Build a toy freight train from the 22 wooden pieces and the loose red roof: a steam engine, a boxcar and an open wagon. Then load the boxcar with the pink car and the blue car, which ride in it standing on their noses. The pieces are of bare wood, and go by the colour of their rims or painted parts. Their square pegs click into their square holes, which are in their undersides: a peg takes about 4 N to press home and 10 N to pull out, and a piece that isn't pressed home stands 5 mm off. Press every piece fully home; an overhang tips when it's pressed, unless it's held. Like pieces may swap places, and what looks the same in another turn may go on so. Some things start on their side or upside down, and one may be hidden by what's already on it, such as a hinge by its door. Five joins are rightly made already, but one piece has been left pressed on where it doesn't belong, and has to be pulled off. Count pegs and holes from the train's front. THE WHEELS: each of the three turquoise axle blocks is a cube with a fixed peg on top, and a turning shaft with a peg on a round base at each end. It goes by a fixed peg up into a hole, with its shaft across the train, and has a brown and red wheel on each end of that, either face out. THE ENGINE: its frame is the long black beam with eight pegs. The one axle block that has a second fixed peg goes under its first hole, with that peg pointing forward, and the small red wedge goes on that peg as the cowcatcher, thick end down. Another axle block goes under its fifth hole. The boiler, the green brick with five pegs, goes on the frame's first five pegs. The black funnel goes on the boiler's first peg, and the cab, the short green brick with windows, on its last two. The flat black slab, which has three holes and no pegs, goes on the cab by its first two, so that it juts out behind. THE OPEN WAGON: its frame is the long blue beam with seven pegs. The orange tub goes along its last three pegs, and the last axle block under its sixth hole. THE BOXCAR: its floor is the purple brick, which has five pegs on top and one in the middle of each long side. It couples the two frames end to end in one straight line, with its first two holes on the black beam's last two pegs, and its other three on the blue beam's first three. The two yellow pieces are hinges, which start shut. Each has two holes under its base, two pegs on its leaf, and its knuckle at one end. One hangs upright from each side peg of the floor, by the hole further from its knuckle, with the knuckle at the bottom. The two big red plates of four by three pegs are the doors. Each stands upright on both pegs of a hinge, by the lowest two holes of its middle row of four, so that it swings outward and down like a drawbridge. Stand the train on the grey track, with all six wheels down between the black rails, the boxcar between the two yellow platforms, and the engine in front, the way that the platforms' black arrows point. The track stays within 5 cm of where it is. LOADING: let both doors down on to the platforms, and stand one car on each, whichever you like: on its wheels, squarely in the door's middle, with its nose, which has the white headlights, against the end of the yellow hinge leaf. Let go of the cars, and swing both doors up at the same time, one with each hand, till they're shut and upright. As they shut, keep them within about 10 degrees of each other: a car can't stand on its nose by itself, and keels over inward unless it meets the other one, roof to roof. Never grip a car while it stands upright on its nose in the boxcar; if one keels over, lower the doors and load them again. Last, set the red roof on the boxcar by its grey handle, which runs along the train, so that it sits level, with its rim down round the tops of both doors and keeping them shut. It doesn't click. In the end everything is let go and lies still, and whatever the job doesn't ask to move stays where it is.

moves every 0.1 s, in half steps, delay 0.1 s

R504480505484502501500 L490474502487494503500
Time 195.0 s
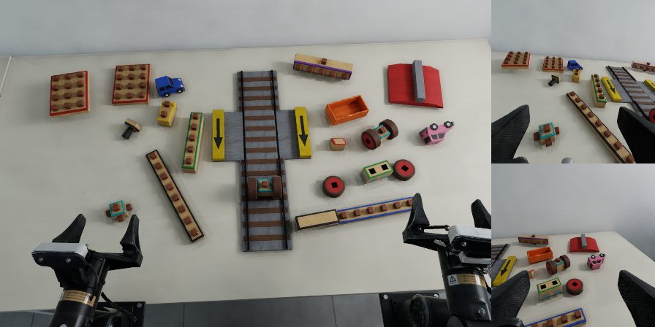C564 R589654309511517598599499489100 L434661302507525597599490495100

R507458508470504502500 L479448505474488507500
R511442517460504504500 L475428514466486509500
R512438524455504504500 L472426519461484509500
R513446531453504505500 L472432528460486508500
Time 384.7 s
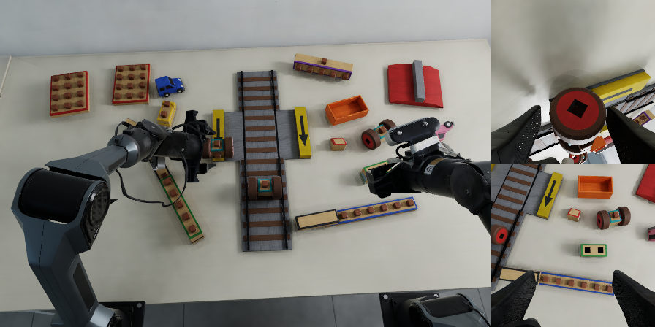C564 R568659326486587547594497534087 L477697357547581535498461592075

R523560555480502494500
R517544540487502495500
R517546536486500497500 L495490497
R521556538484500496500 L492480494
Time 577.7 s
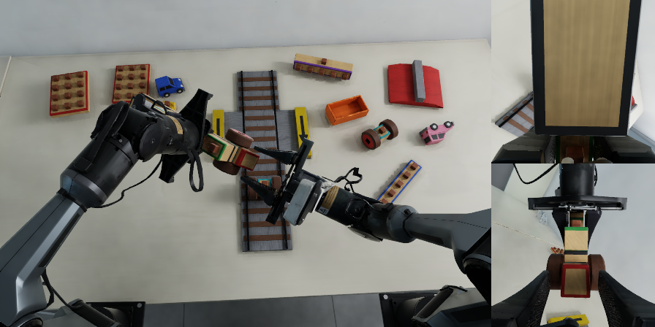C564 R499647323410493543539446574055 L479646336528585545544447573031

R511510501495502497500 L485502508
R511510501495502497500 L485502508
R511510501495502497500 L485502508
R511510501495502497500 L485502508
R511510501495502497500 L487502507
R511510501495504497500 L487502507
R511510501 L490502506
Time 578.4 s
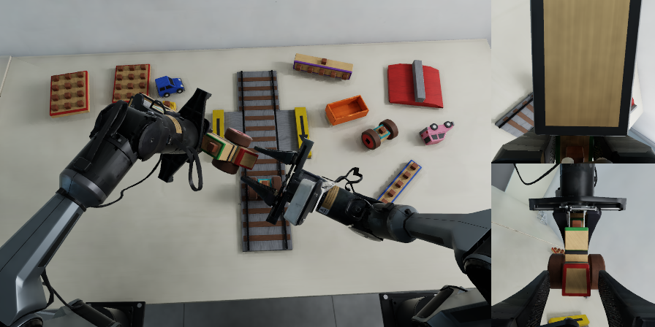C564 R499647323410493543539446575055 L478646336528585545543447573031

R511510501 L491502504
R510512503 L491502504
R508512502 L491502504
R509510500 L491502504
R508512502 L491502504
R508512502 L492502503
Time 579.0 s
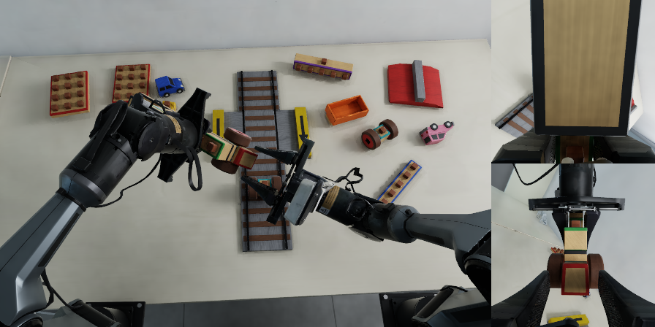C564 R500647323410493543540446575055 L478646336527585546543447573031

R509512500 L495502502
R509512500
R506508501497502496500
R502502501498500499500
R500500500
hold
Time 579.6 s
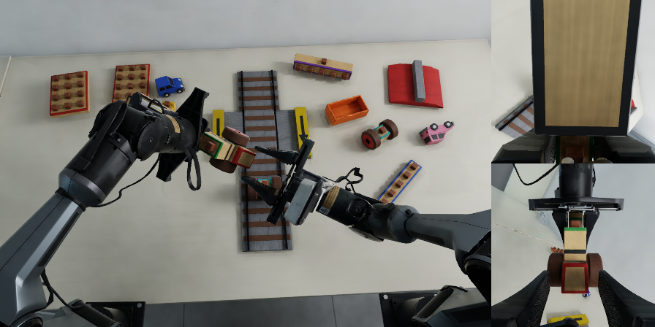C564 R500647323410493543540446575055 L477646337527585546543447573031

hold
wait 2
R504502502
R502504501
R502506501
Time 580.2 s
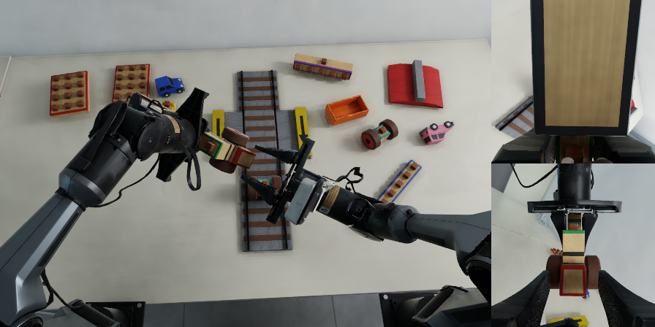C564 R500646323410493543540447575055 L477646337527585546543447573031

R501508503
R501508503
R502508501
R501508503
R501508503
R501508503
R501508503
R523526512488502492500
R544546520480500487500 L499500502
R553554520476500485500
R562562516470500484500
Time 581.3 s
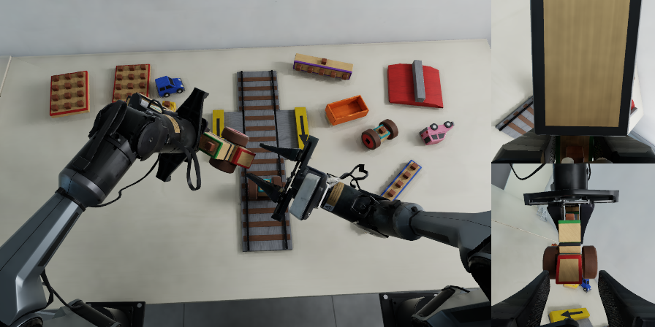C564 R505651327410501544538452579055 L477646337526585546543447573031

R565564513468502483500
R558558510471502487500
R561558504469504486500 L516512495498512508490
R565560500467506485500 L533526488496524516490
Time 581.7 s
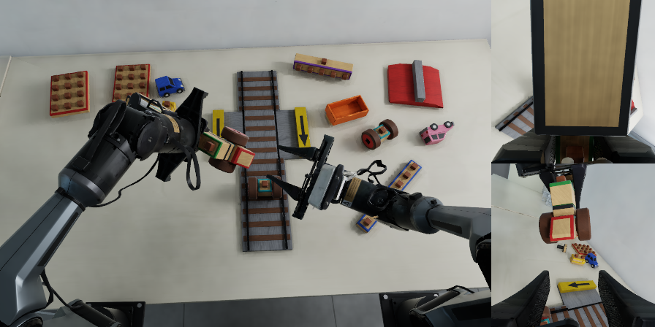C564 R514658329411512544536461585055 L477646337526585546543447573031

R559556499471506487500 L536530487495526518490
R563558496469508486500 L541534481494530520490
R567560492466508487500 L542534479493532521490
R561554491470508489500 L537530481494528520490
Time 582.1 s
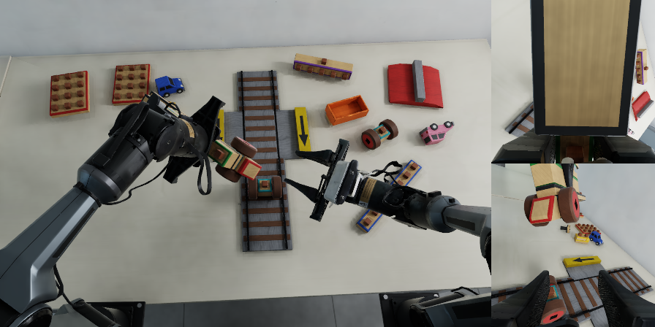C564 R524666329414526544538473589055 L483652335525588540558453567031

R562554485470508489500 L537532476493530521490
R566556482468510488500 L538534475493532523490
R558548483472510490500 L534530477494528520490
R560550479470510489500 L536534474493530521490
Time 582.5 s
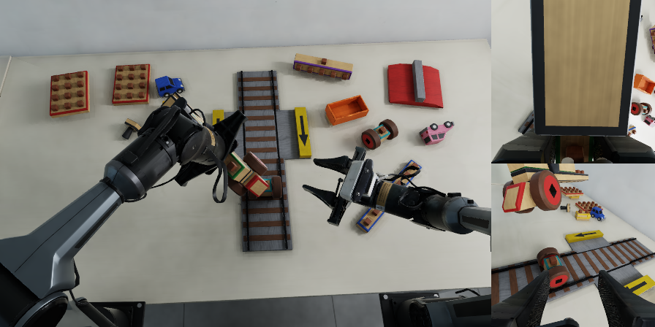C564 R535674328419538544542487590055 L490657332521592534574463556031

R565552475468512488500 L538538470494534524490
R550542476475510492500 L529528474496528521490
R541538476477510493500 L531532471495530522490
R539534477479508493500 L535536466494534524490
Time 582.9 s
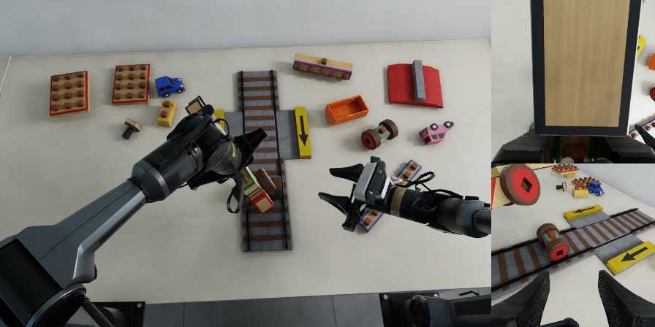C564 R542679326422547543546495589055 L494662329517594530584470546031

R530526482485506494500 L539544459494540529490
R516518486490504497500 L541548456493542530490
R506510489 L537546454495542531490
R505508491 L535544455495542531490
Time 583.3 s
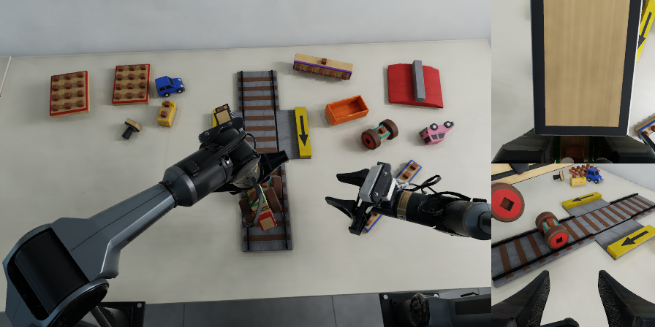C564 R545682325424550542548499588055 L503670322509597524596485524031

R505508491 L520530465495530522490
R505508491 L516526470496526521490
R505508491 L513526471497522519490
R505508491 L510526472497522519490
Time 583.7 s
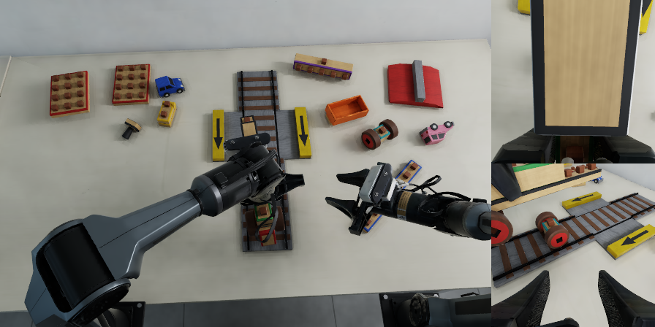C564 R545682325424550542548499588055 L506674318504597522599493511031

R504508493 L509522473498518517490
R502508492 L505520478498512512490
R503508490 L501518485497506510490
R505508491 L498518486498504508490
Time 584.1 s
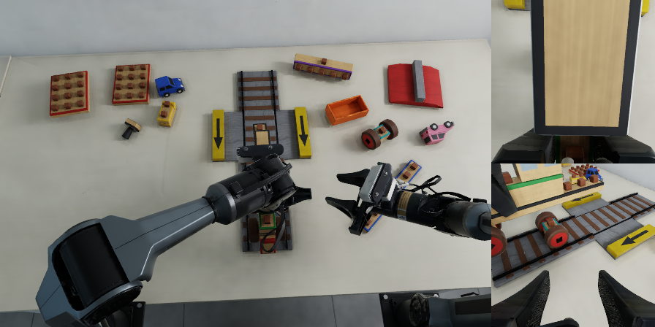C564 R545682325424550542548499588055 L508677315502598522600498504031

R504508493 L497520487499502506490
R504508493 L500522487
R502508492 L500524487
R504508493 L498518490
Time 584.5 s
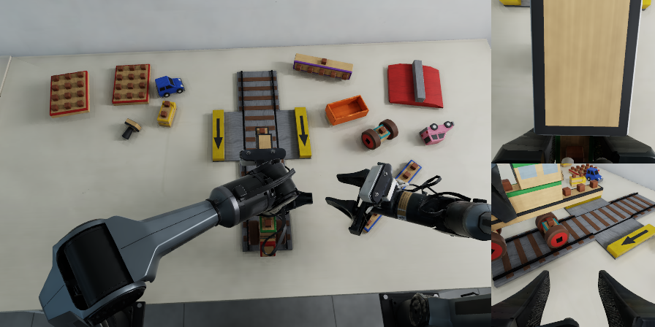C564 R545682324424550542548500588055 L509680314501598522600498502031

R504508493 L496512491
R504508493 L495508493
R504508493 L495508493
R504508493 L495508493
R502506492 L495506493
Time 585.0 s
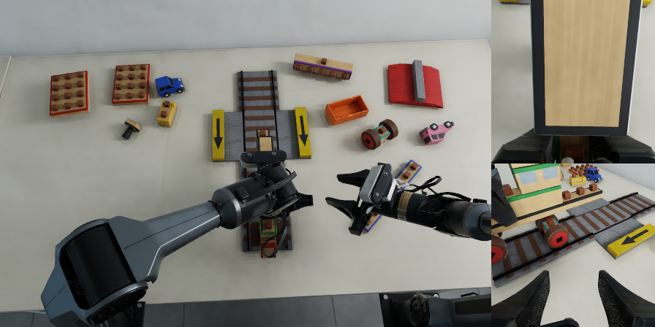C564 R545682324424550542548500588055 L509680314501598522600498502031

R503504495 L495506493
R502502496 L495506493
L495506493
L495508493
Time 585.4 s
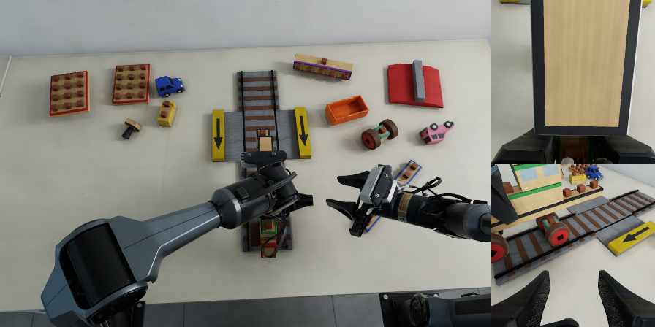C564 R545683324425551541548501588055 L509680314501598522600499502031

L495506493
L495506493
L494504495
L494504495
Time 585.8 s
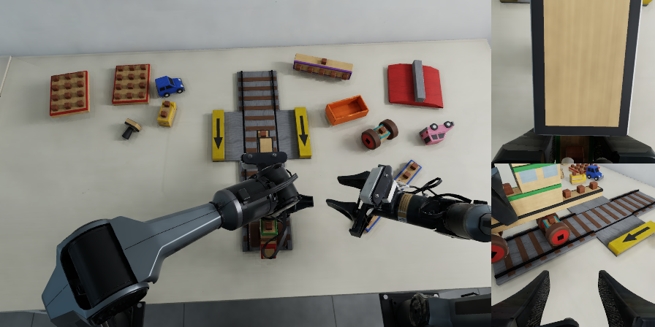C564 R545683323425551541548500588055 L509681313500598522600500502031

L495502497
L495502497
L496502495
L496502495
L496502495
L496502495
L495502497
L495502497
L495502497
L496502498
L498508495
L499512493497498501490
L500516491
L502518492
L504514493
L505510494
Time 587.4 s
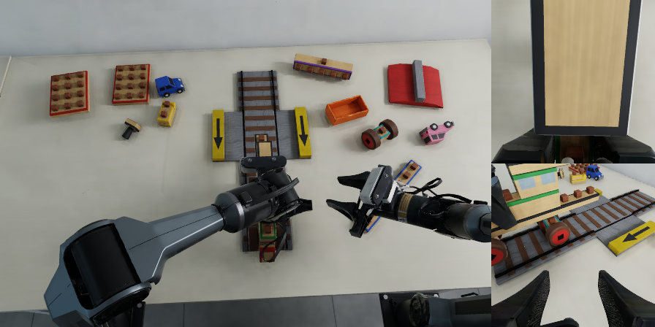C564 R545683323425551541548500588055 L509684312499598521600501503031

L505508496
L506506497
L504506497
L504506497
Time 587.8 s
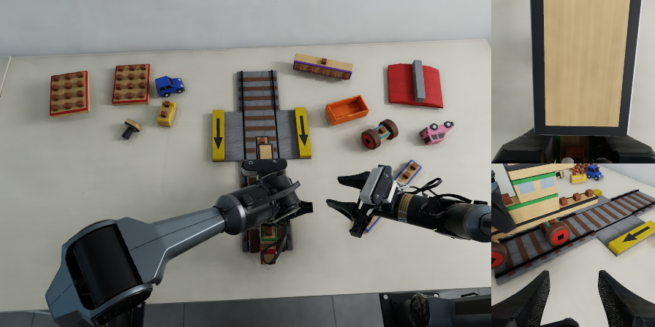C564 R545683323425551541548500588055 L509684312499598521600500503031

L503504499
L503504499
hold
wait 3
L502504501
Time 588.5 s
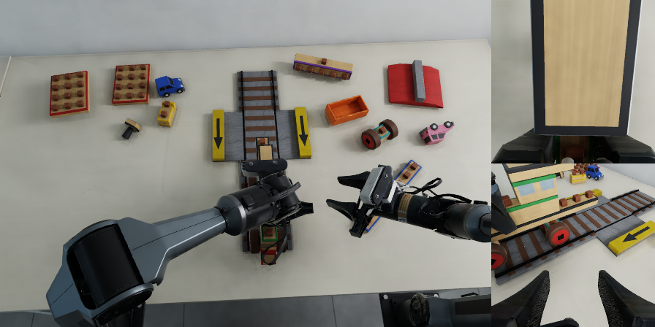C564 R545683323425551541548500588055 L509685312499598521600500503031

L500504500
L500506500
L500506500
L498506499
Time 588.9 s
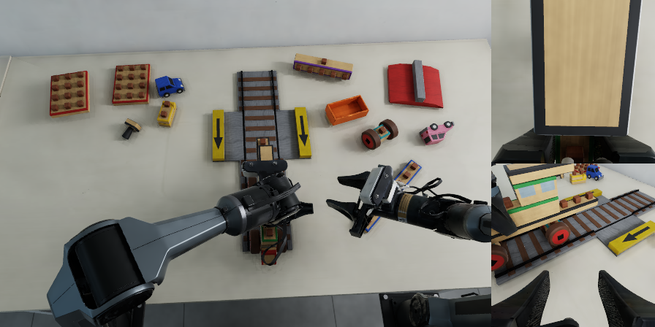C564 R545683323425551541548500588055 L510686312499598521600500503031

L499506497497500501490
L500504496
L500504496
L500502496
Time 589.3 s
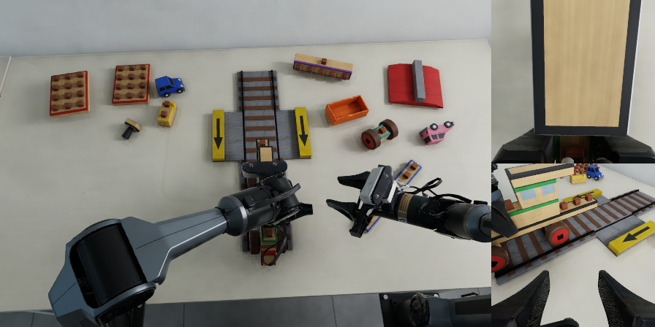C564 R545683323425551541548500588055 L509686312499598521600500503031

L500502496
L500502496
L500502496
L500502496
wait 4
L494512495495498504490
L488524492495496506490
L484536487491496509490
L478546482487496511490
L477544484489496512490
L479538485490496511490
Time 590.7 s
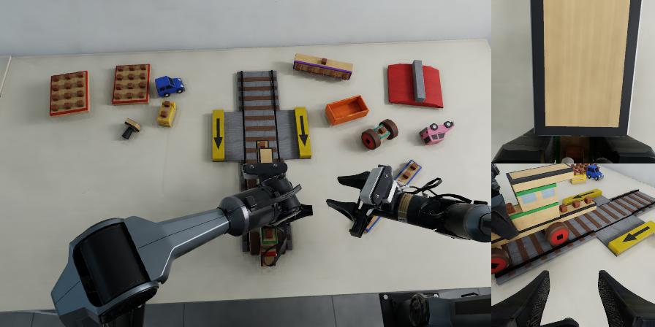C564 R545683323425551541548500588055 L509688311499598520600501503031

L479536485490496511490
L479536485490496511490
L487526491495498506490
L493514496498498504490
L497502501500500500490
L502492505503500499490
L500492504
L500490504
L500490504
L500490504
L501490503
L503490504
L503492504
L503492504
L503490504
L503490504
L503492504
L502492505
L502490505
L502490505
L503492504
L503492504
L502492505
R512502529500510496521 L501496503501500498525
R527504557500520491521 L500500500498498499525
R537502580501526489510 L499504497497498501520
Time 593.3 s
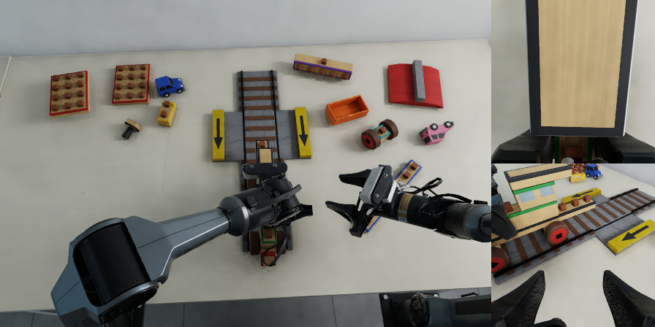C564 R547683326428553544552499586075 L510688311499598520600501503052

R528500564502522492500 L497504496
R529500562498522495500 L498504499
R532500568498526495500 L498504499
R540498579499530493500 L498504499
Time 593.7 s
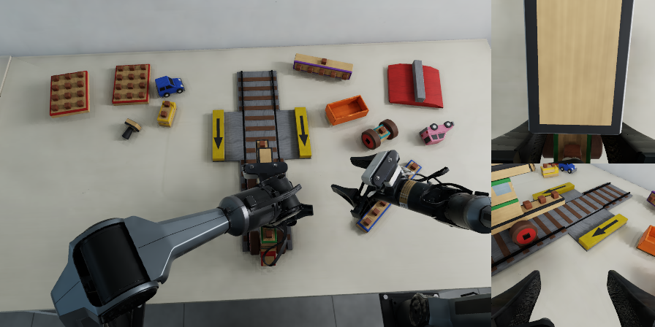C564 R554683338438556555564495577075 L510687311499598520600500503055

R545496584499534493500 L496506498
R546494585498534495500 L496506498
R543494578497534496500 L496504498
R546490578496534498500 L497492496
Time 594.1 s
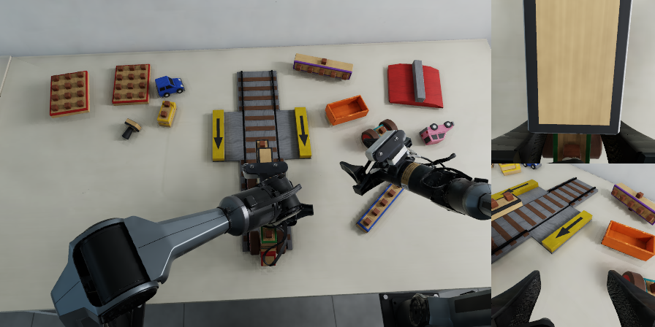C564 R561682349451558564575492565075 L510687311499598520600500503055

R546488576496536498500 L496482495
R541490569498532499500 L496476495
R544488568497536501500 L495456493
R547486569498538504500 L496438491
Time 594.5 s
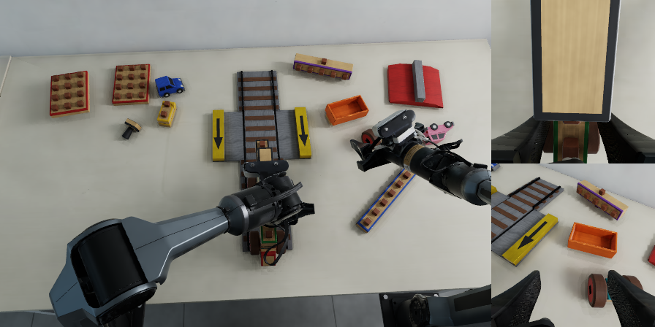C564 R569680360465560572586491550075 L510684311499598520600500504055

R540486559498532504500 L494444490
R541484560497536505500 L492466494
R544482563496540507500 L493488496
R532488548497532505500 L493498496
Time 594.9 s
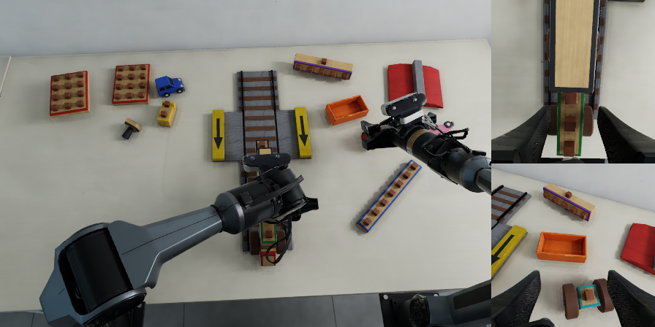C564 R577677370479560577595492532075 L510677310499598520600500505055

R534488547496534507500 L495500497
R537486551495538509500 L495500497
R541482555494542512500 L495500497
R542482553494546515500 L495500497
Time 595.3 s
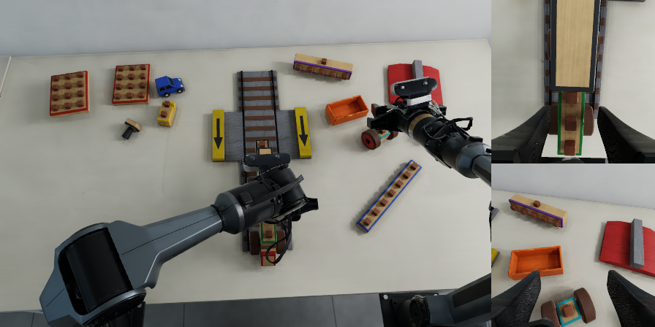C564 R585674378495561579600497508075 L510677310499598520600500505055

R537486546493546519500 L495500497
R533490542493546519500 L496500498
R525492535491546522500
R520494531491544522500
